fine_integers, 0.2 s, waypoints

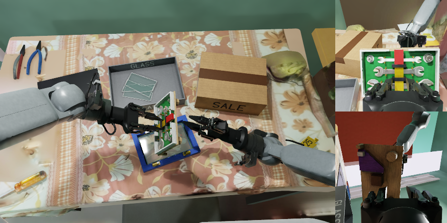R 409 -51 186, 26 91 33, 0 -35 94, 46. L 408 42 164, -2 -85 -52, -100 -1 5, 32. Camera 117 26 916, 41 -1 -91, -4 -100 0
40861,-5126,18558,3272,17027,24397,4625,40763,4155,16350,16194,-15576,8529,3178

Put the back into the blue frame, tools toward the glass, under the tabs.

40861,-5124,18566,3283,17039,24394,4624,41936,2472,19873,14776,-14724,10123,0
